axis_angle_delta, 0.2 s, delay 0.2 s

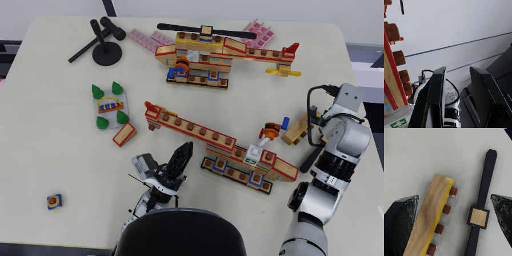R 379 -348 96, 61 -28 -74, -42 -91 0, 72. L 260 7 175, 73 -47 50, -42 27 87, 24. Camera 63 -5 700, 42 1 -91, 1 -100 0

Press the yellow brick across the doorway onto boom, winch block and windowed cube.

right position: 0.8 1.4 -2.1; rotation: -0.23 -0.24 -0.94 4.4; gripper: 7.3
left position: 0.0 0.0 0.0; rotation: -0.14 0.92 -0.38 0.1; gripper: 2.4
